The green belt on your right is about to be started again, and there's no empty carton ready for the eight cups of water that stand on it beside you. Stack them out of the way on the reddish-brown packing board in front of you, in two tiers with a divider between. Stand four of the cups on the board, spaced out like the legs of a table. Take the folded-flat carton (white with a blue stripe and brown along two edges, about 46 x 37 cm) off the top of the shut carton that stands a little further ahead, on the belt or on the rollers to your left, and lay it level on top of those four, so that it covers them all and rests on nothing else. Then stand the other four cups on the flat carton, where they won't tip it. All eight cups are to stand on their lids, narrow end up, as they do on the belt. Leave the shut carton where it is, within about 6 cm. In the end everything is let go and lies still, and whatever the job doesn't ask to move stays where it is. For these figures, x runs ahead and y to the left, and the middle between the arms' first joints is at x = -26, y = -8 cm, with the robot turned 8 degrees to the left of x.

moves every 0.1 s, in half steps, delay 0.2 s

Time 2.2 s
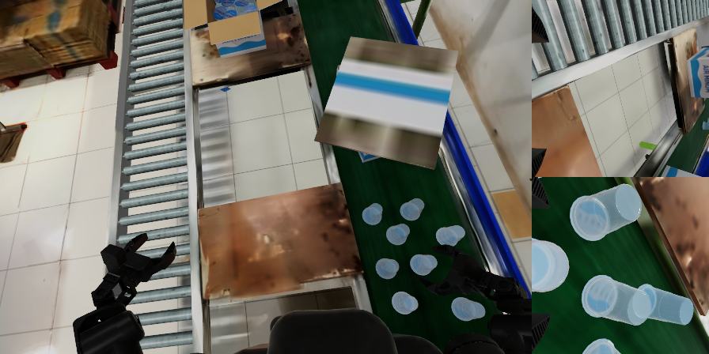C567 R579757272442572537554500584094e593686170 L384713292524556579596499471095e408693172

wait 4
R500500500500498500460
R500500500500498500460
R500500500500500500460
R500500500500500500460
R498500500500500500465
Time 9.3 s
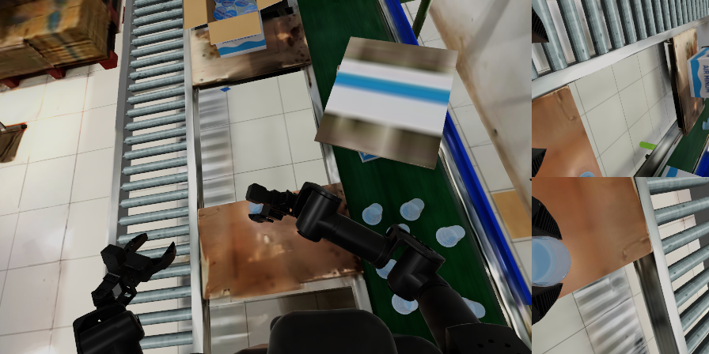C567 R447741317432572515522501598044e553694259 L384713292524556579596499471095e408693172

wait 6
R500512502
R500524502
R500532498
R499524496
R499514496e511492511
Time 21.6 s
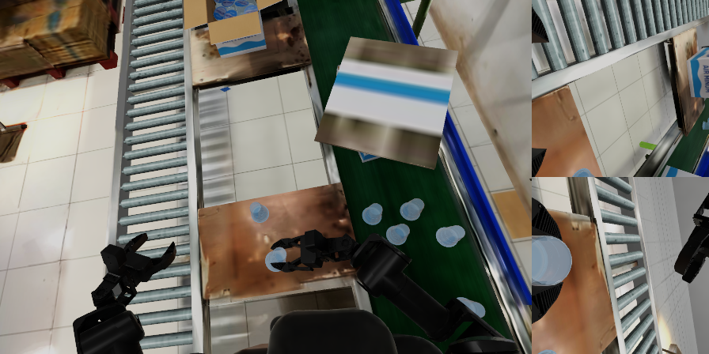C567 R463729274408539493498512599042e581706218 L384713292524556579596499471095e408693172

R464536483515488476490e483488568
R475534489515490480490e486488559
R487530494512492483490e490488547
R494522499510494487490e492490533
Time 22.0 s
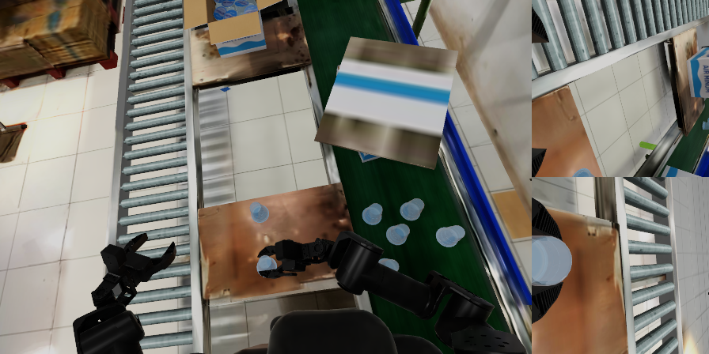C567 R454737269417555489490505599042e578704233 L384713292524556579596499471095e408693172

R498512502507496493490e495494520
R498504504e497498510
R497500506
R497498506
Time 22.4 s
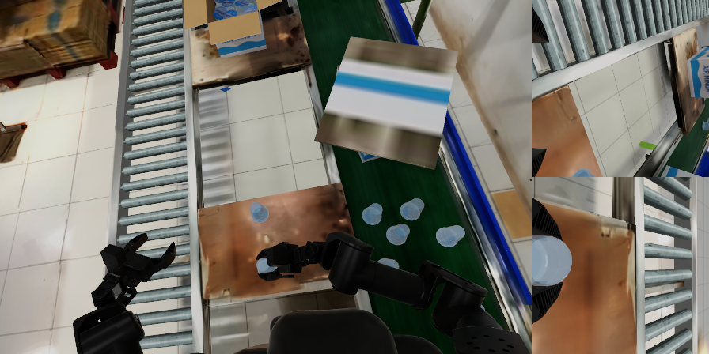C567 R453741268422562489487501599042e576702239 L384713292524556579596499471095e408693172

R498498504
R498498504
R498498504
R498498504
R498498504
R498498504
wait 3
R500510502
R500522500
R502532498
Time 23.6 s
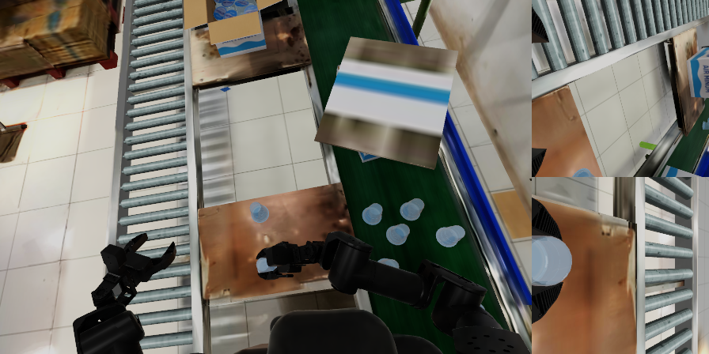C567 R453741269422562489487500599042e576702240 L384713292524556579596499471095e408693172

R502526496
R502516498
R500508498
R502506498500502498531
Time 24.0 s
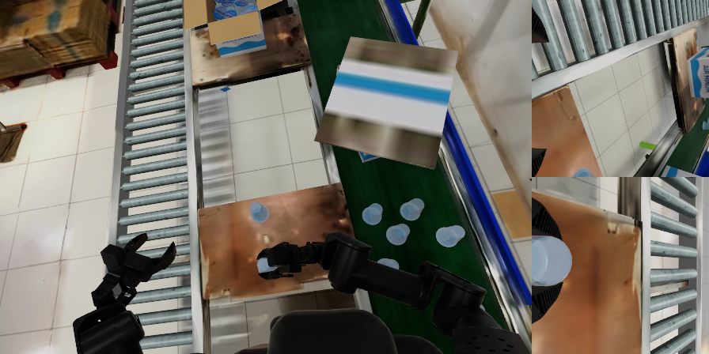C567 R453745269422562489487500599042e576703239 L384713292524556579596499471095e408693172

R502504498498502498531
R502504496498500500525
R501504496498500500510
R502506496
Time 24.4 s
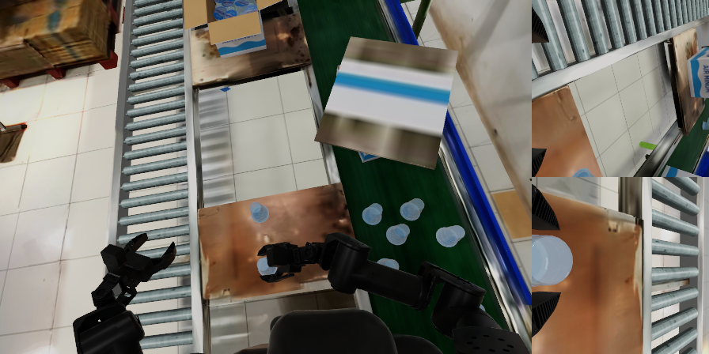C567 R453745270422562490487499599065e576703239 L384713292524556579596499471095e408693172

R504506497
R504504497
R504504497
R510494497
R518482498
R536456503
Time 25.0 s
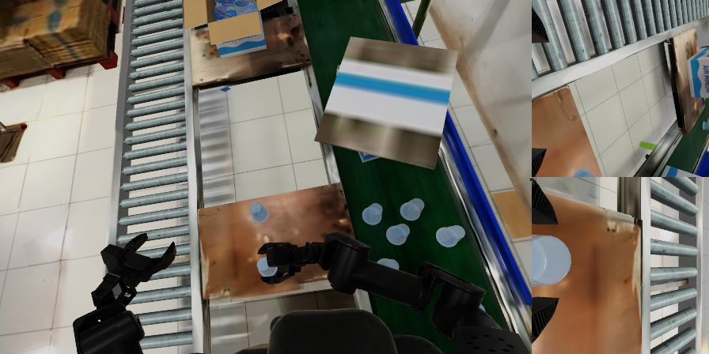C567 R453745270422562490487500599071e577703239 L384713292524556579596499471095e408693172

R550436504
R556426507
R556424507
R539444507
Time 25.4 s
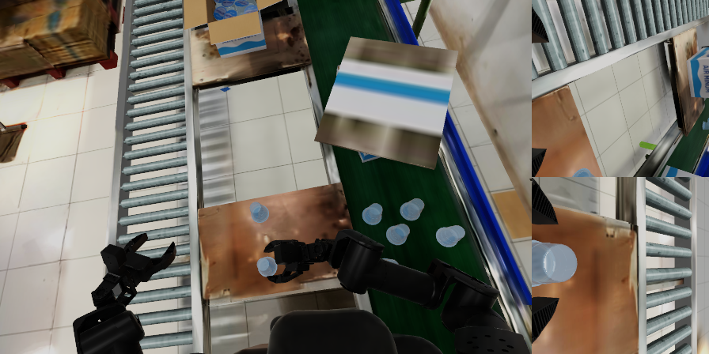C567 R460735270422562490487501599071e582701240 L384713292524556579596499471095e408693172

R526464505
R514486500
R506498501
R502502498
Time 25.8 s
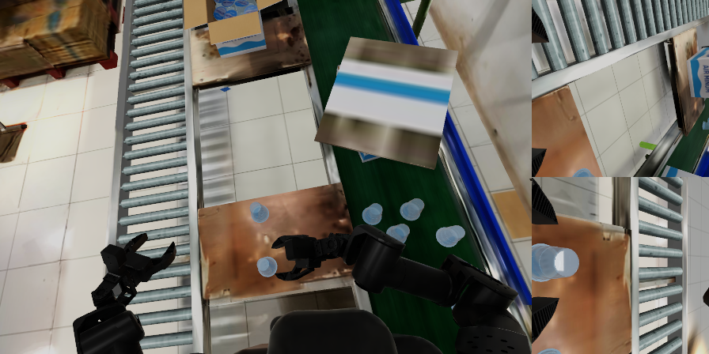C567 R467725271422561490487500599071e587698241 L384713292524556579596499471095e408693172

R504502499
R502502498
R502502498
R502504498
R502504498
R504504499
R504504499
R502504498
R502504498
R502504498
R504504499
R504504499
R502502498
R502502498
R502502498
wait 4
R502500502e505500495
R507498509497502506500e508504485
R514498520494504511500e512506467
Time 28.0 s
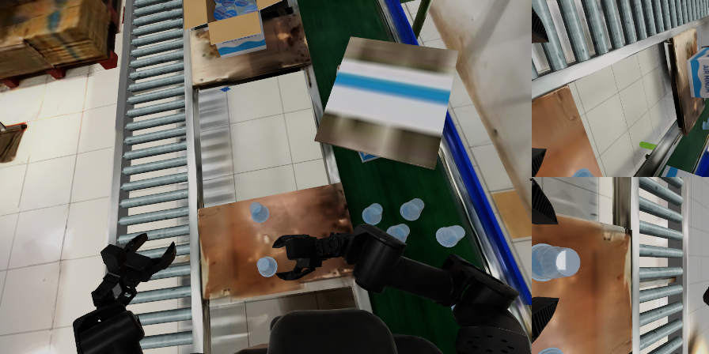C567 R468724271422562490487500599071e588698240 L384713292524556579596499471095e408693172

R529504528490508515500e518510454
R543506540490510517500e522510442
R565512545490512517500e523508430
R587520546492514517500e528502421
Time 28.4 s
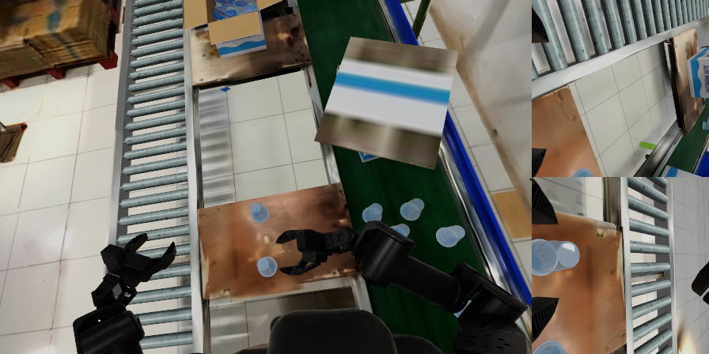C567 R471723275416553489489504599071e591699233 L384713292524556579596499471095e408693172

R612532541492516515500e531496413
R635540534495516509500e534490410
R655546520499516506500e534480408
R669550502502514502500e534472408
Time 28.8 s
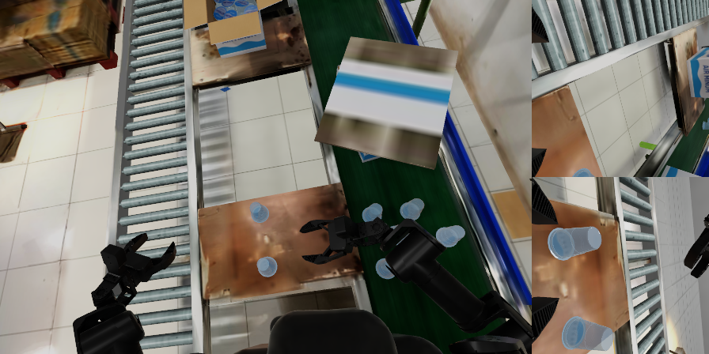C567 R490726283409542494497508600071e596699218 L384713292524556579596499471095e408693172

R678550481501510496500e534466412
R680546467503508490500e533460418
R671538456506508487500e530456425
R656530446504504484500e527454435
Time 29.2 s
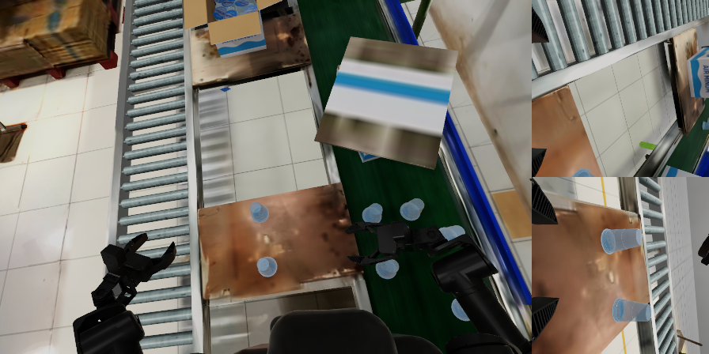C567 R524734282409541501503505600071e603693200 L384713292524556579596499471095e408693172

R638520445502502484500e523458447
R613512450502500486500e518462458
R584508458501500490500e512472469
R549506476501500494500e508482483
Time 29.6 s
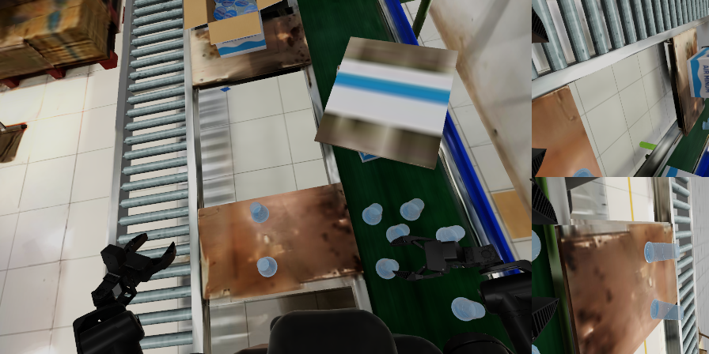C567 R554739271413550504505501600071e608685188 L384713292524556579596499471095e408693172

R519504490e503492494
R504502497
hold
hold
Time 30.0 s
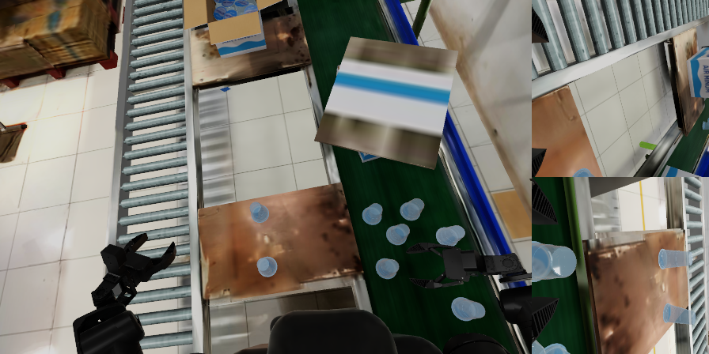C567 R563740267415553504504500600071e610682184 L384713292524556579596499471095e408693172

hold
R488522500e492510503
R453568502e474534513
R417596505e457550521
R421576502e463542519
R459530503e483518510
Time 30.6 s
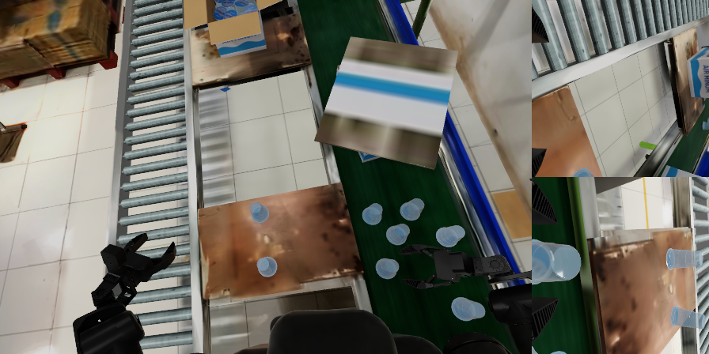C567 R557749267416554504505500600071e607685186 L384713292524556579596499471095e408693172

R492506503
hold
hold
hold
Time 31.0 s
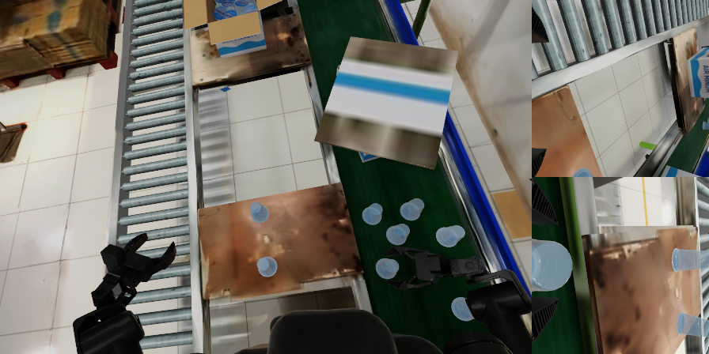C567 R550756267415553503504500600071e603690188 L384713292524556579596499471095e408693172

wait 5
R498500500500500500460
R498500500500500500460
R500500500500500500461
R500500500500500500474
R500500500500500500474
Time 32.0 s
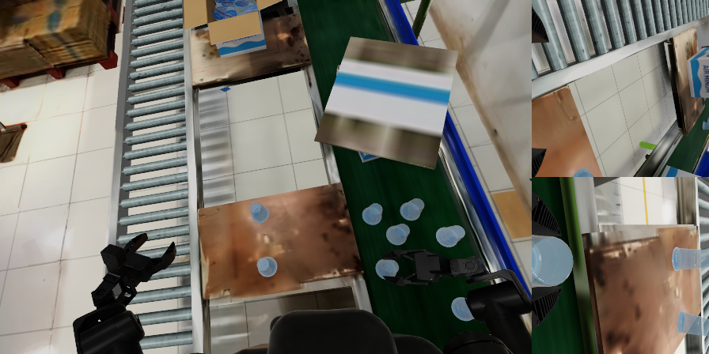C567 R550756268415553504504500600051e603690188 L384713292524556579596499471095e408693172

R500500500500500500474
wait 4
R497488508500502500490e500498498
R490456529502508502490e501496494
R479414550503512506490e503494490
R471386553503514508490e504492488
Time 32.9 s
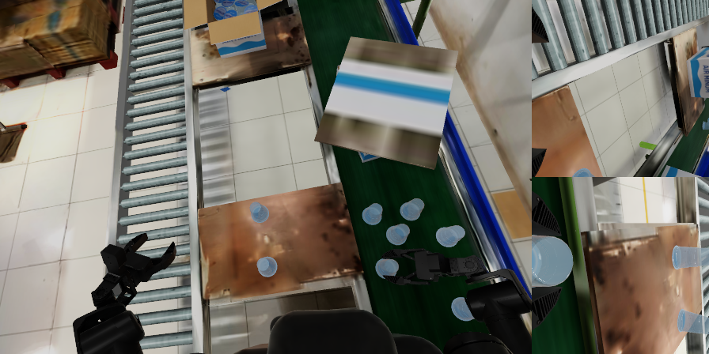C567 R550754269416553505506501600051e603690188 L384713292524556579596499471095e408693172

R468382542501512506490e504490486
R471396522501508506490e504492488
R479430509501504504490e501494492
R492472501e501498496
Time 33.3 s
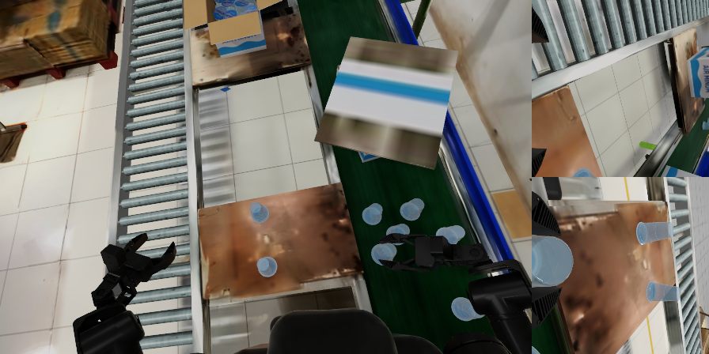C567 R544734279414549513516501599051e604688186 L384713292524556579596499471095e408693172

R498492500
hold
hold
hold
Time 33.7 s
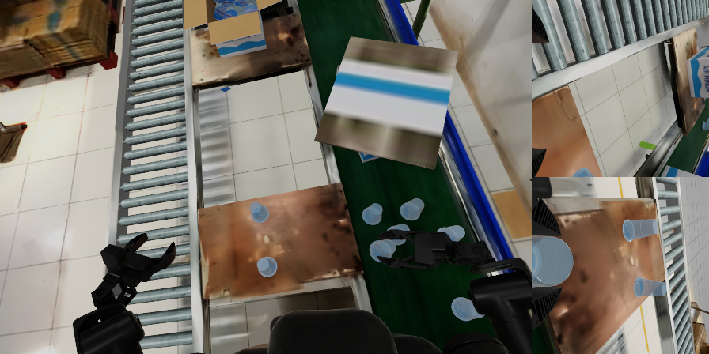C567 R543728279414549514517501599051e603688185 L384713292524556579596499471095e408693172

hold
R491500509500502502490e496504503
R473508537499510506490e488518519
R448516572499520508490e477536539
R427524597497526510490e468546558
R405526613497528510490e460552577
R390528617496526503490e454550591
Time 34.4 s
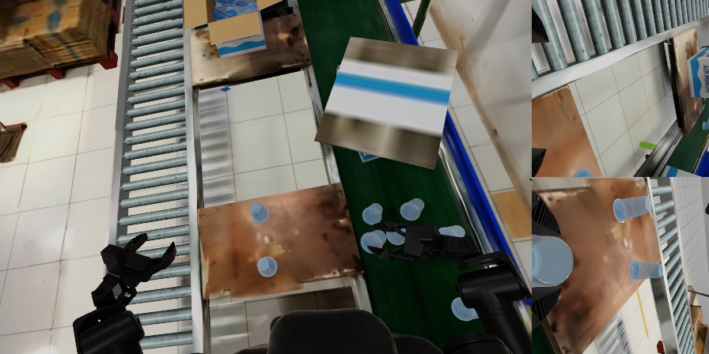C567 R536731290414545524528504596051e600693191 L384713292524556579596499471095e408693172

R381526610496522498490e451544600
R382520598499516492490e450534602
R393516581502512488490e453522597
R409510565504510486490e459512585
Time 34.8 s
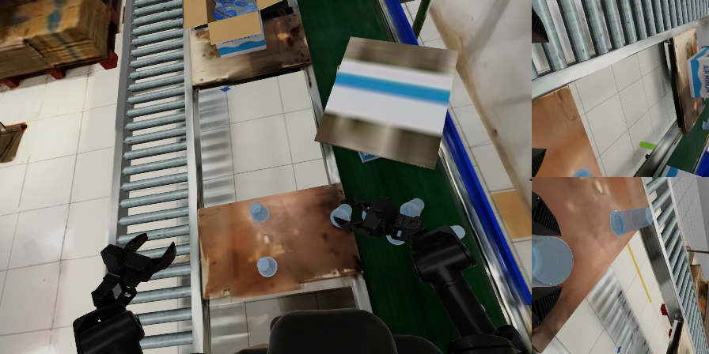C567 R515738313420546539547507588051e591702208 L384713292524556579596499471095e408693172

R432506546504506486490e469506567
R460500527503502490490e480502542
R484498512e493500519
R497500506
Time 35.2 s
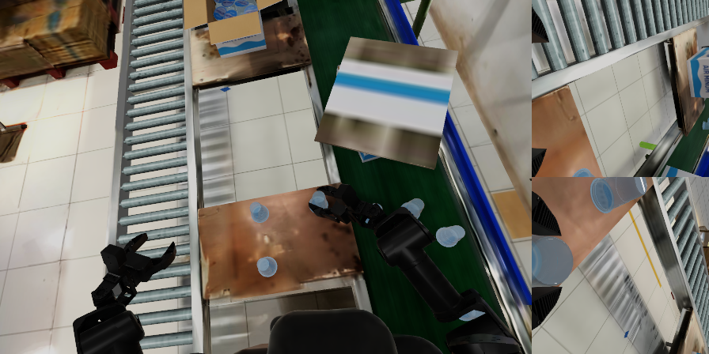C567 R498740325428553545554502584051e584705223 L384713292524556579596499471095e408693172

hold
R501498504
R501496504
R501496504
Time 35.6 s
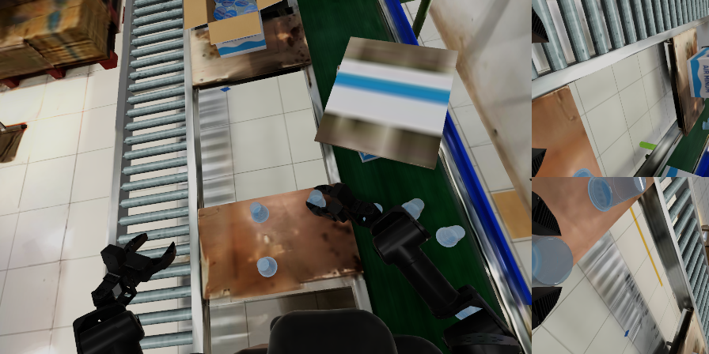C567 R497741326428553545554501584051e583705225 L384713292524556579596499471095e408693172

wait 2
R500510502
R500522500
R500532498
R500526498
R498516498
R498506500
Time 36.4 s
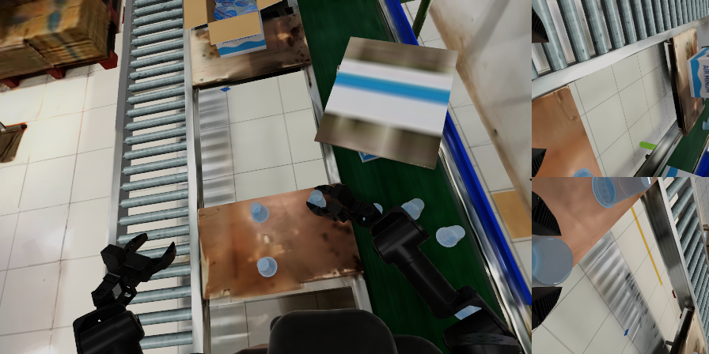C567 R498744326428553545554500584051e583705225 L384713292524556579596499471095e408693172

R498504498500500500522
R500504498500500500522
R500504498500500500518
R500506498498500498508
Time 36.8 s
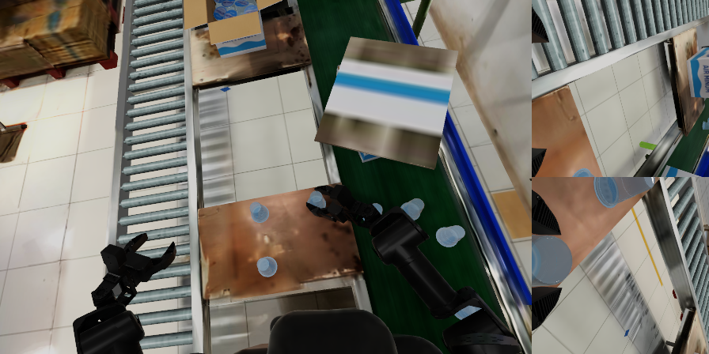C567 R497745326428553546554500584058e582705225 L384713292524556579596499471095e408693172

R502508498
R500504498
R500504498
R500504498
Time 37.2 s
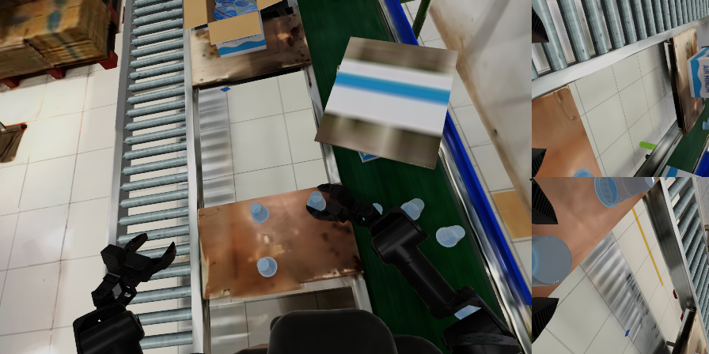C567 R497745326428553545554500584072e583705225 L384713292524556579596499471095e408693172

R507494493
R513482490
R531458480
R542438469
R546428470
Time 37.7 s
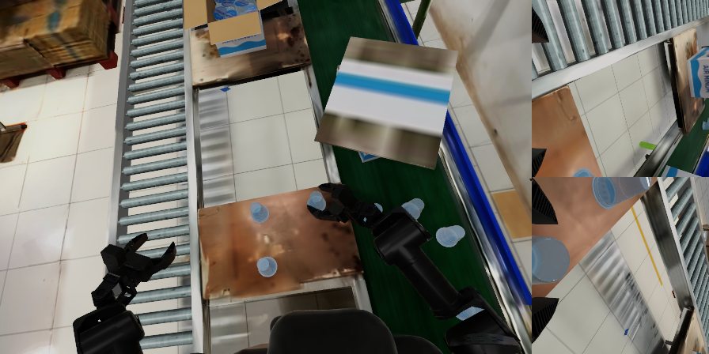C567 R499741325429553545554500584072e585704224 L384713292524556579596499471095e408693172

R544428469
R533448476
R522468485
R511490489
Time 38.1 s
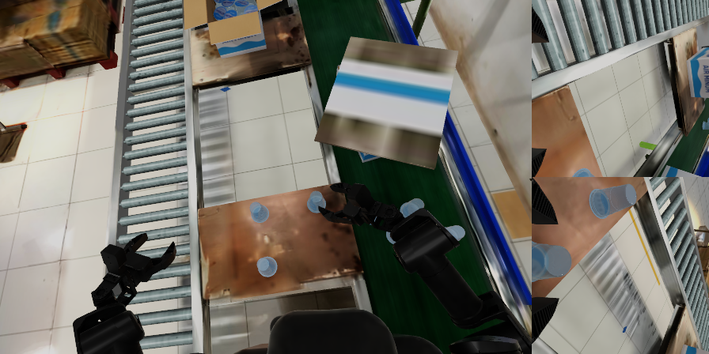C567 R508727320429553545554500584072e592702220 L384713292524556579596499471095e408693172

R505500495
R501506496
R501506496
R502506496
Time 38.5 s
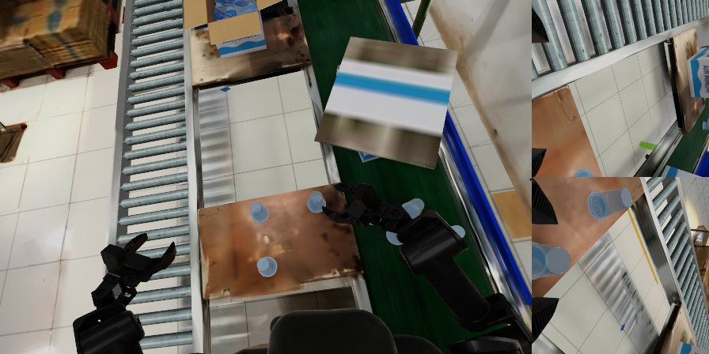C567 R510723318429553546554499584072e593701219 L384713292524556579596499471095e408693172

R502506496
R501506496
R501506496
R501506496
R501506496
R501506496
R500506498
R500504498
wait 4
R502504500502502502500e499500494
R502508496502504502500e500502482
R503518492502508502500e500502470
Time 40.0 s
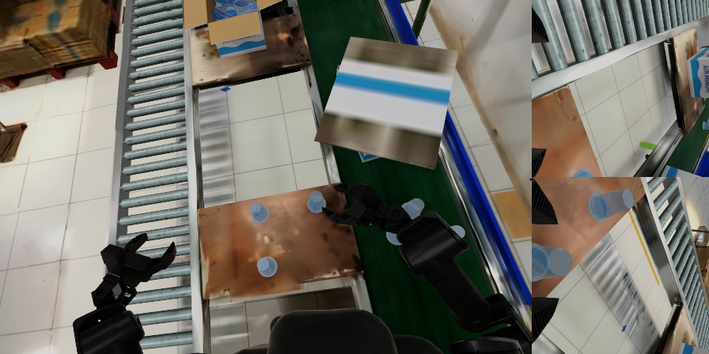C567 R510724318428553546554500584072e593701218 L384713292524556579596499471095e408693172

R502522488505512507500e502500454
R505528478505518509500e504498438
R514536472505524511500e504494426
R520534466504528513500e503488416
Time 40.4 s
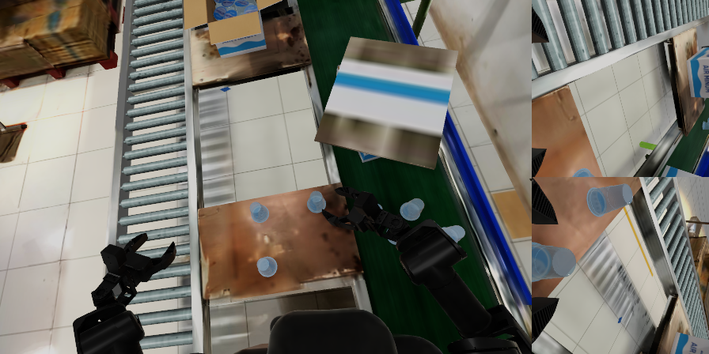C567 R510727316430549553560499580072e594701211 L384713292524556579596499471095e408693172

R534536458502532512500e504480410
R549534452502538514500e502472404
R566534444500546514500e503462400
R583536432496550512500e503452400
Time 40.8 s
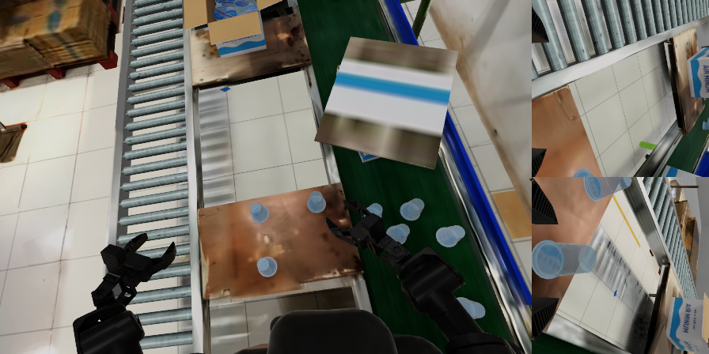C567 R516733310440540570576501565072e594697194 L384713292524556579596499471095e408693172

R599534422494554511500e503442402
R618534410491560509500e502432405
R632532396489562507500e501424411
R640526383487564504500e500418419
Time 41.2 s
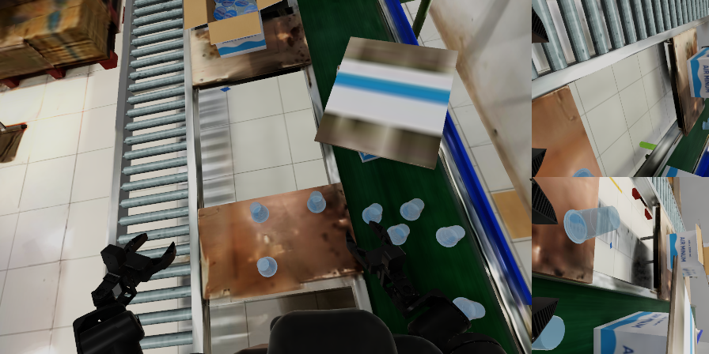C567 R535738297468536588595510531072e595687174 L384713292524556579596499471095e408693172

R644524371484564502500e499416429
R643516363482562500500e500414439
R640510357482560496500e498414449
R625502357485556494500e497420459
